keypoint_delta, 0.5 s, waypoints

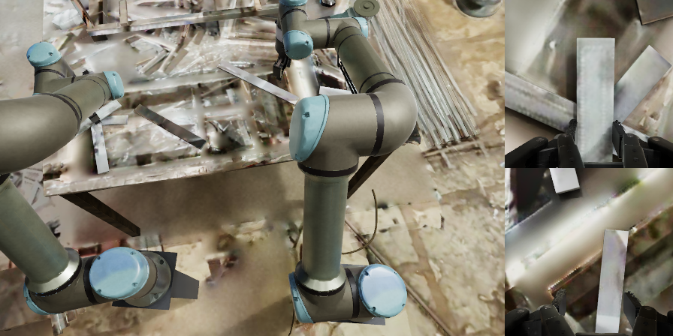R 117 933 763, 0 100 -1, -45 -1 -90, 64. L -550 990 605, 0 100 0, 68 0 -74, 40. Camera 1017, 1 92 39, 100 -1 0

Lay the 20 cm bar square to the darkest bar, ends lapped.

R651496470489499506513500496 L587455557475499532525499470
